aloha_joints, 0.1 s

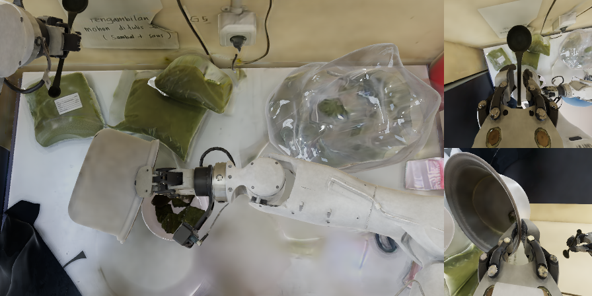R joints 0 -64 -14 -94 -101 9 -18, 381 171 246, 1 99 -10, 2 10 99, 7. L joints 112 68 -117 -65 -61 1 -65, 574 248 471, 47 -11 -88, -18 -98 2, 15. Camera 223 13 1090, 26 -1 -97, -3 -100 0
[1.957, 1.180, -2.050, -1.129, -1.067, 0.025, -1.126, 0.12, -0.008, -1.112, -0.245, -1.646, -1.755, 0.154, -0.309, 0.06]

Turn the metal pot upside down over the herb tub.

[1.957, 1.180, -2.050, -1.129, -1.067, 0.025, -1.126, 0.00, -0.079, -1.057, -0.267, -1.656, -1.808, 0.284, -0.335, 0.00]
